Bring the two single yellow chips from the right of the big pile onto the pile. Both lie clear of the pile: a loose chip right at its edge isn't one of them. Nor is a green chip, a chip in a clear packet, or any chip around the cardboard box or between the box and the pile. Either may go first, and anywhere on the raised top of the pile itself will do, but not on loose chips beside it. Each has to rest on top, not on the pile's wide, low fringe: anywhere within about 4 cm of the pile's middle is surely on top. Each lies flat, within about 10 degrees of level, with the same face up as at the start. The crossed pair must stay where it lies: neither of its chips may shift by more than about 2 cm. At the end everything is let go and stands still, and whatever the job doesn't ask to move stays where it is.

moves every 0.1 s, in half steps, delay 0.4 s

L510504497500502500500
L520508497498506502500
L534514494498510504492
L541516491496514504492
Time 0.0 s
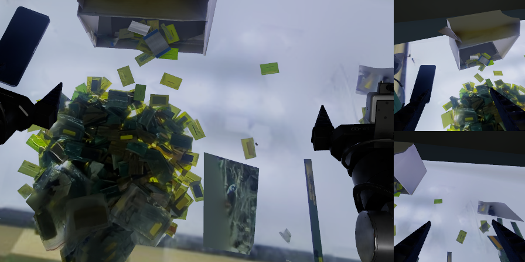C576 R566698315499558581600497504104e564693208 L431696328530555578594498466103e409686217

L555520488496518504492
L563524488496520506495
L567526485494520506493
L567526485494520506495
L565526485496520506494
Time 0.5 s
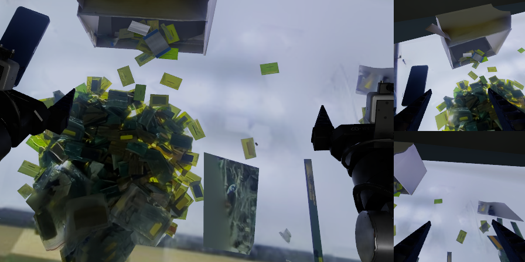C576 R566698315499558581600497504104e564693208 L440700326536558573590500456094e409686218

L565530485494520506500
L565530485494520506494
L565528487494520506495
L565530485494520506493
L565528485494520504495
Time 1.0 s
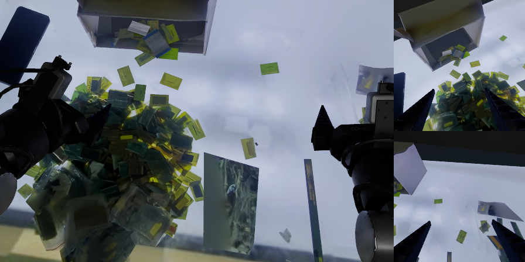C576 R566698315499558581600497504104e564693208 L455706322544563565582503442085e411687221

L565530485494520504494
L565530485494520506500
L565530485494520506494
L563528486494520506495
L563530486494520506493
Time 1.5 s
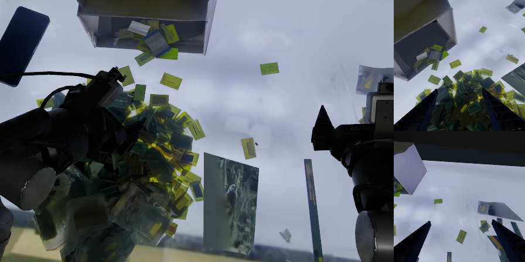C576 R566698315499558581600497504104e564693208 L472713319551568553569504428075e415687227

L563532486496520506495
L563532486494520506494
L563532486494520506500
L563532488494520506494
L561534486494520506495
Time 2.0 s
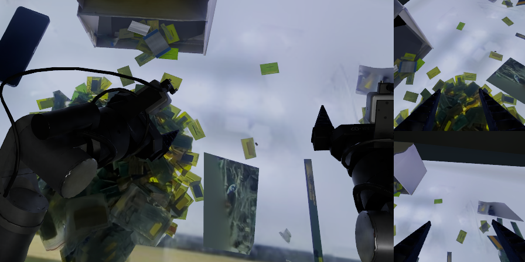C576 R566698315499558581600497504104e564693208 L489721315555573540555504416065e421688234

L561534488496520506493
L561536486496518506495
L535522492496510504500e508486528
L528520494496510504500e502484530
L530526496498512506500
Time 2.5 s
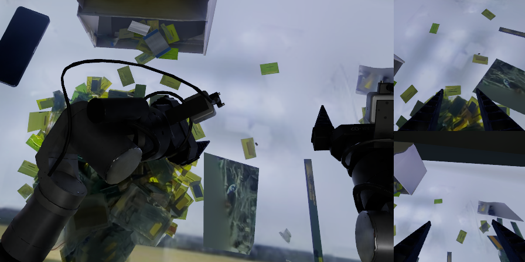C576 R566698315499558581600497504104e564693208 L505729311557578526538503408055e429687242

L537524491498512504500
L520514495498508502500
L512514497498506502500e499488518
L514518497498506502500e499486520
L510518497498506502500
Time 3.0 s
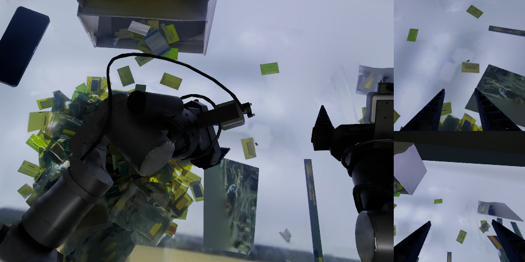C576 R566698315499558581600497504104e564693208 L516736309556581517527502404052e435684249

L508514499
L510512499498504502500
L510510497
L508510497500504500500e499490514
L508512497500504500500e497488516
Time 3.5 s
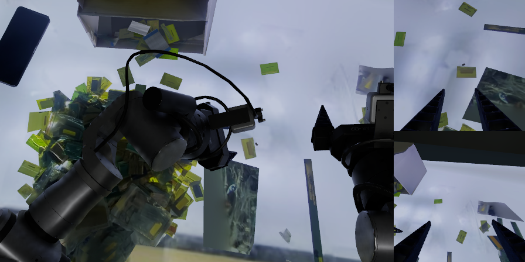C576 R566698315499558581600497504104e564693208 L519740308556582513522500402052e437682252

L502510500
L502504500
hold
hold
hold
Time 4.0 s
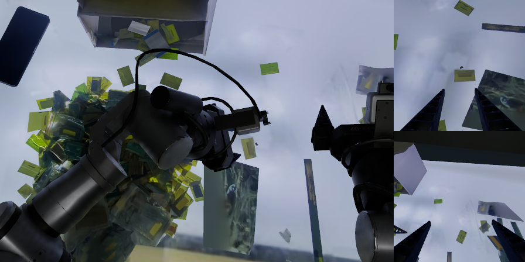C576 R566698315499558581600497504104e564693208 L521743307556582511518500402052e438680254

L512504497500502500500
L520508497
L532520494
L534528494
L524520494e515490513
L506516500e501486516
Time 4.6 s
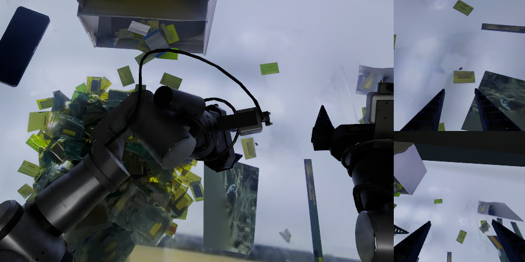C576 R566698315499558581600497504104e564693208 L523743307556582510518500402052e439680255

L496518502
L496518500
L500514500
L500508498500502502479
L498506498498502502479e499494508
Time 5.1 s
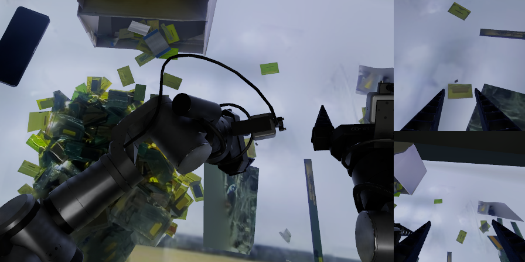C576 R566698315499558581600497504104e564693208 L529748306556582510518500402052e443679257

L494506498498500502489
L492506501500500502490
L494506498500500502490
L494506498500500502490
L494484498
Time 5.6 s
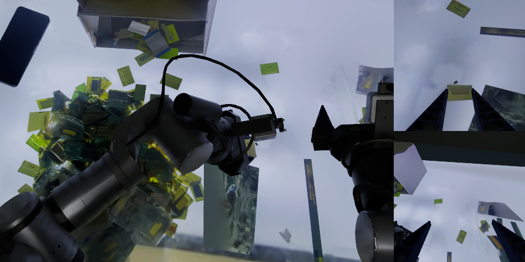C576 R566698315499558581600497504104e564693208 L529750306556582509517500401042e443678257

L494462498
L500468502
L500488504
hold
hold
hold
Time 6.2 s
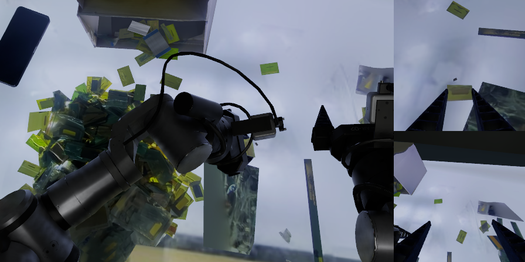C576 R566698315499558581600497504104e564693208 L529746306555583509517500401042e442678258

hold
L480490497
L462480497
L445480494
L439482490
L433488491
L433488491
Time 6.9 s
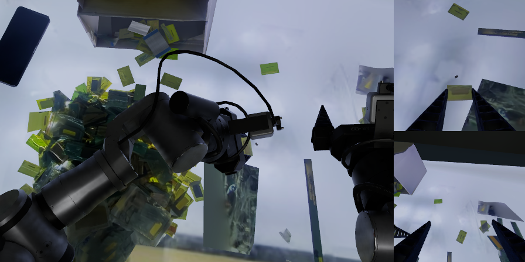C576 R566698315499558581600497504104e564693208 L525744306555583509517500401042e438678258

L433492491
L433492491
L433494491
L431496491
L431498491
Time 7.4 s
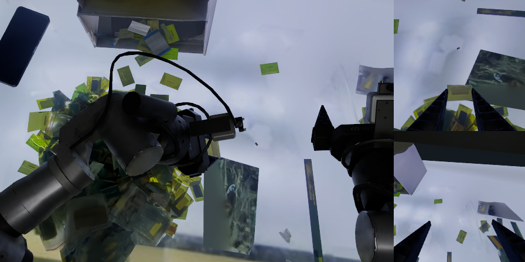C576 R566698315499558581600497504104e564693208 L508740304555583510517500401042e423677254

L433500493
L433502493
L431502493
L431504493
L431506493
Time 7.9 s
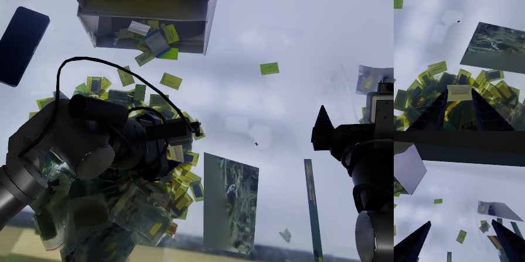C576 R566698315499558581600497504104e564693208 L490739302555583509517500401042e409674247

L462504495
L466504498
L462506497500498498490
L456510497
L476506498
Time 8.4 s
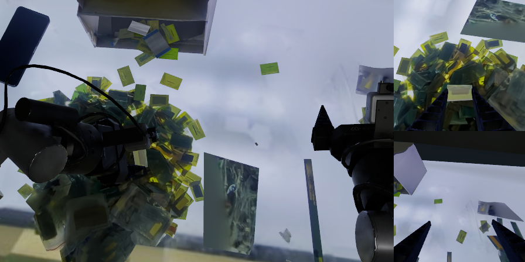C576 R566698315499558581600497504104e564693208 L473741299555583509517500401042e399671240

L480506499
L480510499
L478512500
L484508501
L486506501
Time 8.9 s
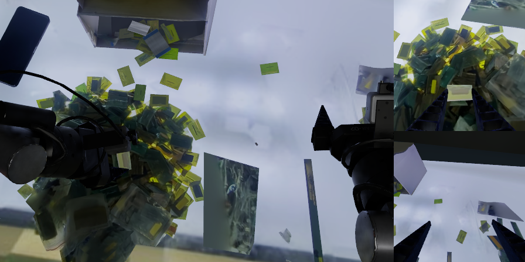C576 R566698315499558581600497504104e564693208 L465742298556583509517500401042e395669237

L486506501e490486501
L486506501e488484503
L486508499
L492506499
L494504498500498500514
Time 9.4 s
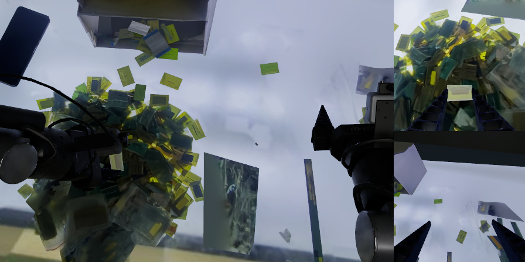C576 R566698315499558581600497504104e564693208 L461744298556582510517500402042e394668235

L498502500500498500514
L500500500500500500509
hold
hold
hold
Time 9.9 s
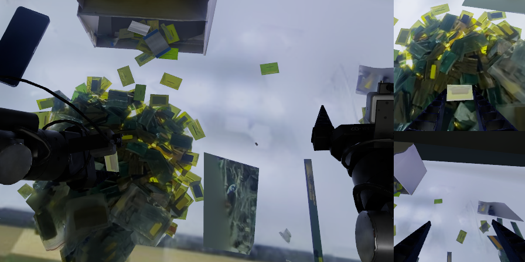C576 R566698315499558581600497504104e564693208 L459745298556583510518500402049e392666235

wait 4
R502508500498494498493 L498486502502492498500
R502516498496490498493 L498470504504486496500
R508526497494484496490e567486489 L489452513506478494500
R510534497492478495493e583478488 L483440519507470491500
R514548493487472491490 L476438526509468491500
R512554493485468491492 L474440526509468489500
R518556495485468493489 L470442530509468489500
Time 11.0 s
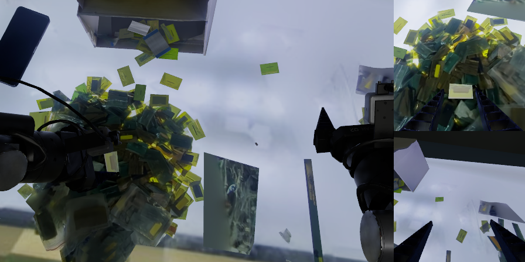C576 R566700315494559580599496510097e567692208 L458740299557581515526501403054e390665233

R516552497485468493493 L468444530507470491500
R516552497485468491490 L468446534507470491500
R512552497485466491492 L466448536509468489500
R512554497485466493489 L464450535509468489500
R512554497485468493493 L464450535509468491500
